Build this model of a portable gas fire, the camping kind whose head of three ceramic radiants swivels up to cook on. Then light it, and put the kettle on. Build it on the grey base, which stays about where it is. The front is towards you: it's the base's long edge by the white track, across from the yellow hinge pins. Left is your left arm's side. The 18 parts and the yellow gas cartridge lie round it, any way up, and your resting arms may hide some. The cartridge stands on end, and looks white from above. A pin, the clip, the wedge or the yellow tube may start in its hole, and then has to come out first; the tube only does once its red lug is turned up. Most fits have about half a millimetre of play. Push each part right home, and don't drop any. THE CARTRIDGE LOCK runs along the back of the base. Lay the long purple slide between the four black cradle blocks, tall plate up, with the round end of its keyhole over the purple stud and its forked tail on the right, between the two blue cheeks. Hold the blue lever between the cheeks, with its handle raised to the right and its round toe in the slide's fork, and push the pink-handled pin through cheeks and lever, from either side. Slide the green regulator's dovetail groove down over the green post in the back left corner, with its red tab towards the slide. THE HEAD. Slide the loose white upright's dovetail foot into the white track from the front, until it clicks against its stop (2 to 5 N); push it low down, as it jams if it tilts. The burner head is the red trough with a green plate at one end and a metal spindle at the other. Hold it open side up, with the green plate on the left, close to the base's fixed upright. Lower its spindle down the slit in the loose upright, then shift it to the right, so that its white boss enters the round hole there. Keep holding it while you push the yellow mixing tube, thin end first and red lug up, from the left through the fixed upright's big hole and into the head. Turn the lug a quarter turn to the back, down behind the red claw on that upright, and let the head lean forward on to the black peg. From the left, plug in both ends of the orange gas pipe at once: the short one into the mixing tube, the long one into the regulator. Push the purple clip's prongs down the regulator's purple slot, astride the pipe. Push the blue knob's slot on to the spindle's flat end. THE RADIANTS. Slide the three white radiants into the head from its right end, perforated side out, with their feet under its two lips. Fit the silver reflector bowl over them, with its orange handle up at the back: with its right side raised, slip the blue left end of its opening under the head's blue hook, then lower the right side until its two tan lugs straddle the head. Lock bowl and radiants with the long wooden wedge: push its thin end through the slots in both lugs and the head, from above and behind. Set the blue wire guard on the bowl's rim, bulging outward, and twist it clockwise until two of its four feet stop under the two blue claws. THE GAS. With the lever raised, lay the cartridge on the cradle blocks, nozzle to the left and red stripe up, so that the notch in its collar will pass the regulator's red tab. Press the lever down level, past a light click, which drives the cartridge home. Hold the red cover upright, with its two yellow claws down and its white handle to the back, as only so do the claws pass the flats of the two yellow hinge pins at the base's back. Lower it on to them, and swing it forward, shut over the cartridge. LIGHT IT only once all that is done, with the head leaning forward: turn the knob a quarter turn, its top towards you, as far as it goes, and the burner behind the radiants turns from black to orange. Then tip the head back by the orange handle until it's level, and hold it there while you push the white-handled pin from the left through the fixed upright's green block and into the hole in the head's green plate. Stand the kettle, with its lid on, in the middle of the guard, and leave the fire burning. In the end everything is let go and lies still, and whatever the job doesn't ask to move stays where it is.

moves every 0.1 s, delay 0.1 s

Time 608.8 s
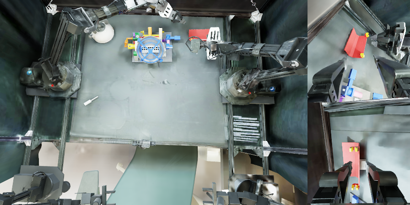C580 R574742378499581558502558419026 L538726397585551492530438428053

R501508506500500501500
R501510509
R503512511
R503511510
R502509509
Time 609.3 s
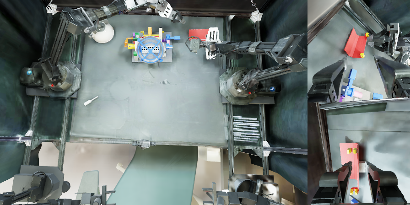C580 R574746380498582558501558418026 L538726397585551492530438428053

R502507507
R501505507500500500492
R501505507500500500492
R501504507
R501503506
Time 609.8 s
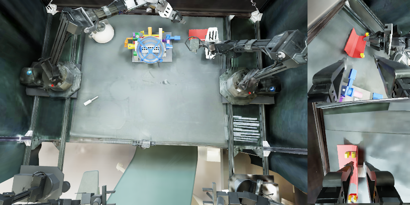C580 R574750382498582557502557418019 L538726397585551492530438428053

R500502506
R500500505
R500499504
R500498504
R500498504
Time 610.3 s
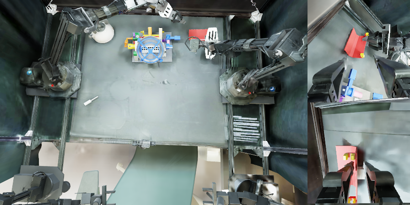C580 R574751383498582557502557418018 L538726397585551492530438428053

R500497504
R500497504
R499497503
R498497503
R498498502
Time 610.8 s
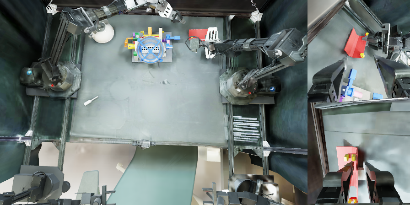C580 R575751383499582557502557418018 L538726397585551492530438428053

R499499501
hold
hold
R500499501501500501482
R500499501501500501482
R500500500500500500494
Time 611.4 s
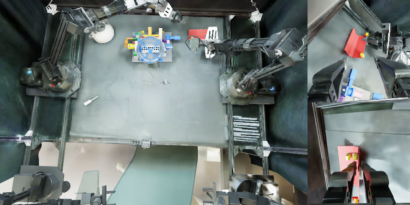C580 R574751384498581558502558419005 L538726397585551492530438428053

hold
hold
hold
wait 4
R500498499498501501498 L498495499501501500500
R499496498497502502498 L496490498502502500500
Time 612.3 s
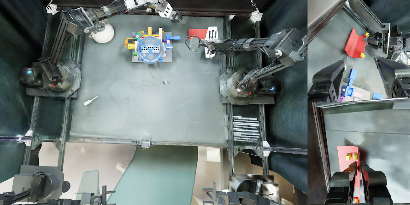C580 R574751384498582558502558418003 L538726397585551491530438428053

R496492497494505505498 L492476496506505499500
R493488495492507508498 L487462495509507499500
R492488497494507508498 L488463495508506499500
R490487494493508508498 L485465494508506499500
R487484491491508508498 L482465494510507499500
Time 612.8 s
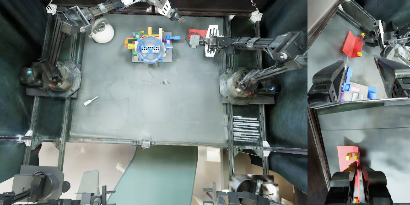C580 R573748381496587550494550413003 L536717394585552489524444420053

R485481489490509509498 L481461492511508499500
R482479486490510509498 L478459490511508499500
R480478484490510509498 L477462489511508499500
R479479483491507509498 L478466490511508500500
R472475478490506509498 L475465486512509500477
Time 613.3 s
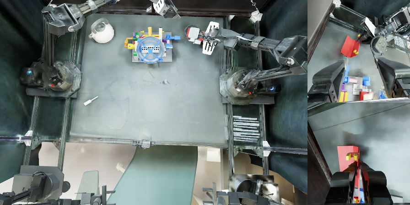C580 R568741376492592537477535409003 L529701389584552486511458410053

R468471475488508510498 L471463481514511500477
R463468469487508510498 L468463475515512499486
R461467467487508511498 L468465473515512499500
R463468468489507510498 L472474472514511500500
R467471471490506509498 L475480473512510500500
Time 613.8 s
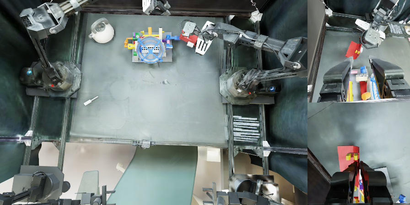C580 R555729365483596522461514409003 L517685381583554484494480402031

R470474474492505507498 L479485475510509500500
R470473475492505508498 L480488477509509501500
R470474474492505507498 L480491477509508501500
R470474474492505507498 L480492477509508501500
R469474474492505508499 L481493475510509500500
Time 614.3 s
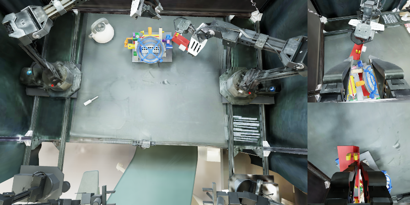C580 R543719355475596512451498413002 L508676370581556482480498402031

R469475473491505507499 L481496475510509501500
R470476473491505507499 L482498476509508501500
R470477473491504507499 L482499475509508501500
R469477472491504507499 L483500475510509501500
R471478473491504507499 L484502477509508502500
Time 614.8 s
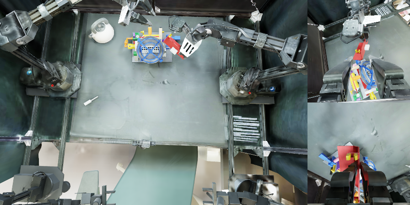C580 R531709344466594503444482419002 L500671360580557481467516407031

R470477473491505507499 L484504477509508502500
R470476473491505507499 L484506476510509502500
R472479475492504506499 L486506478509508501500
R473479475491505507499 L487507477509509501500
R471477474490506508499 L487509477511509502500
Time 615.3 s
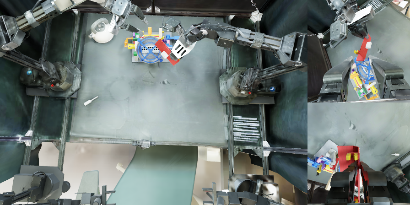C580 R519700335457590494439466428002 L493668350578560480454532417031

R475480477492504507499 L489510481509508502500
R474480476491504508499 L490511479510509502500
R472478474490506509499 L489514478512510502500
R472477474488508511499 L490515476514511502500
R474478475488507511499 L492516475514512502500
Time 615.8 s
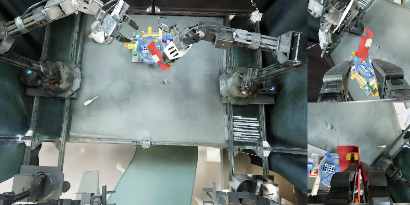C580 R509693326447583487436450442002 L487668340576562480443548433031

R482485484492504508499 L496515485509508502500
R485487486492505507499 L497517488509507502500
R485487487491506508499 L499519489510508502500
R488489488493504507499 L500517490508507502500
R492493490493503506499 L502518491508507503500
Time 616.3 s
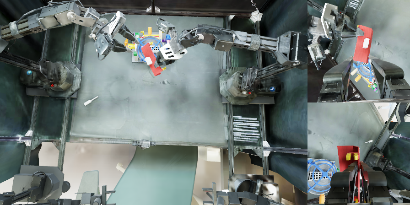C580 R502687320435574482437435456002 L485670332574565481435560453031

R495496491493503505499 L503518493508506503500
R497496492494503505499 L503519493509506503500
R499496494496502504499 L503518495505504503500
R500495495498501503499 L504518497505504503500
R500496496498501503499 L505518499506505503500
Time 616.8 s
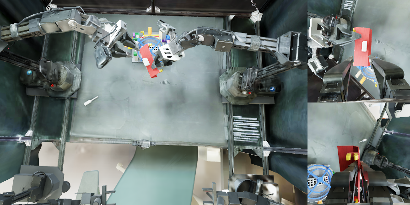C580 R499686318430569480439429465002 L485672328572567482432566468031

R500496496498501503499 L506518498507505503500
R501496495 L506520497505505503500
R501496496 L506520497504504503500
R502496496 L505519500502501504500
R501497496 L505518501500500504500
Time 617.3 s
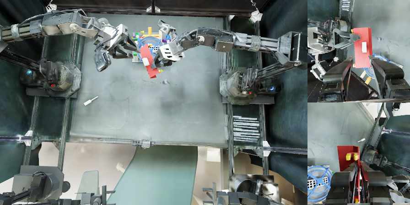C580 R499686318429567480440427468002 L486673327572567483431569480031

R501497497 L504517500499499504500
R501497496 L503516501498499504500
R501498497 L503516501498499504500
R501499498 L503516500498499504500
L502512500499499503500
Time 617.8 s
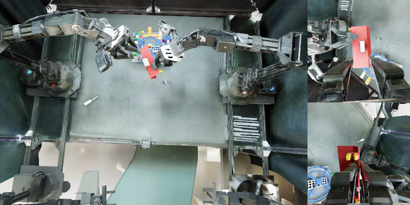C580 R499685317428566479441426468002 L486675327571568483430569481031

L501507500
L501503501
hold
hold
hold
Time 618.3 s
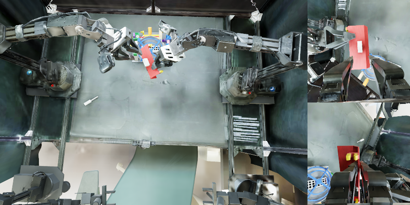C580 R499685317428566479441426467002 L487678327570570483428567480031

hold
L501501499
L503503499
L506507498
L509510498
L510511497501500499500
L510510497
L508509497
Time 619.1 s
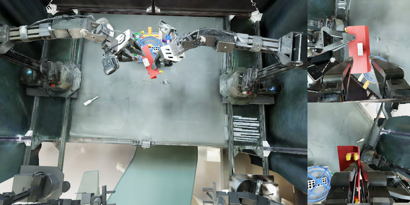C580 R499685317428566479441426467002 L490681326570569484429567480031

L506507498
L505505499
L505506499
L505506498
L505504498
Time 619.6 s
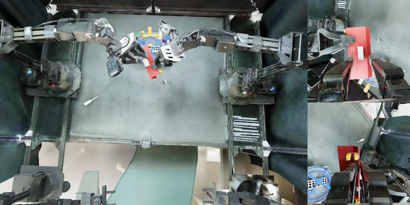C580 R499685317428566479441426467002 L493684326571569484429568480031

L503503499
L501501499
hold
hold
hold
L500500499500500500470
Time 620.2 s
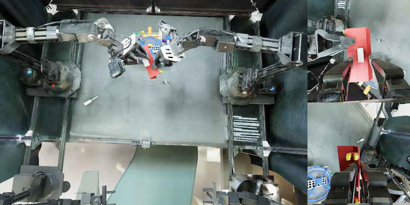C580 R499685317428566479441426467002 L494685325571569484429568480031

L500500499500500500470
L500500500500500500483
L500500500500500500490
L500500500500500500490
L500500500500500500490
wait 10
R500501500500500500516
R500501500500500500516
